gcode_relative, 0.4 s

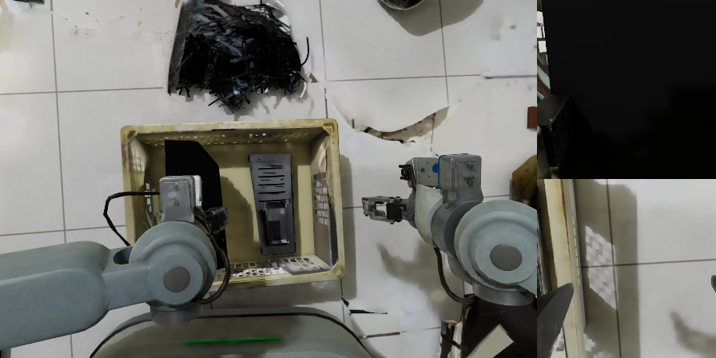R 279 -279 210, 14 1 -99, 6 -100 0, 91. L 258 67 155, 15 -1 -99, 5 -100 1, 73. Camera 293 14 886, 3 -11 -99, -1 -99 11

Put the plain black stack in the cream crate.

T1 G91 G1 X0.0 Y0.0 Z0.0 A0.0 B0.0 C0.0 S92.4
T2 G91 G1 X1.2 Y0.0 Z-76.4 A0.1 B-0.1 C-0.1 S57.7
